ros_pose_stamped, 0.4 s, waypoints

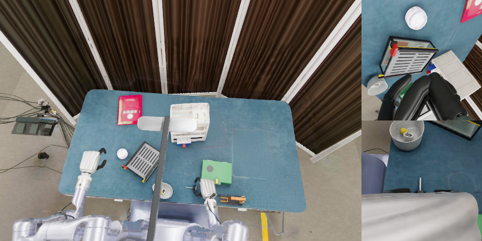R 249 -113 50, 9 71 -70, 99 -2 11, 41, tips -15 94 118, -32 124 143, -31 74 86, -43 74 67, -58 71 57. L 335 364 199, 40 -58 -71, 88 5 47, 31, tips 20 95 118, 44 118 142, 34 77 77, 47 83 63, 62 81 51. Camera 10 -39 1320, 45 3 -89, 8 -100 1
right_pose: {position: {x: 0.2494, y: -0.1130, z: 0.0504}, orientation: {x: -0.644, y: -0.659, z: -0.310, w: 0.234}}
right_gripper: {position: 0.0406}
right_thumb: {thumb_x: -0.0150, thumb_y: 0.0943, thumb_z: 0.1179}
right_index: {index_x: -0.0321, index_y: 0.1239, index_z: 0.1434}
right_middle: {middle_x: -0.0311, middle_y: 0.0740, middle_z: 0.0860}
right_ring: {ring_x: -0.0426, ring_y: 0.0743, ring_z: 0.0670}
right_little: {little_x: -0.0584, little_y: 0.0712, little_z: 0.0573}
left_pose: {position: {x: 0.3350, y: 0.3642, z: 0.1993}, orientation: {x: 0.689, y: 0.615, z: -0.047, w: 0.381}}
left_gripper: {position: 0.0313}
left_thumb: {thumb_x: 0.0203, thumb_y: 0.0948, thumb_z: 0.1182}
left_index: {index_x: 0.0444, index_y: 0.1175, index_z: 0.1421}
left_middle: {middle_x: 0.0337, middle_y: 0.0769, middle_z: 0.0770}
left_ring: {ring_x: 0.0467, ring_y: 0.0834, ring_z: 0.0627}
left_little: {little_x: 0.0616, little_y: 0.0810, little_z: 0.0515}

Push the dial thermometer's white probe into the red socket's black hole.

right_pose: {position: {x: 0.2498, y: -0.1117, z: 0.0196}, orientation: {x: -0.643, y: -0.657, z: -0.316, w: 0.235}}
right_gripper: {position: 0.0448}
right_index: {index_x: -0.0321, index_y: 0.1236, index_z: 0.1433}
left_pose: {position: {x: 0.3348, y: 0.3644, z: 0.1994}, orientation: {x: 0.689, y: 0.615, z: -0.048, w: 0.381}}
left_gripper: {position: 0.0358}
left_index: {index_x: 0.0444, index_y: 0.1172, index_z: 0.1420}
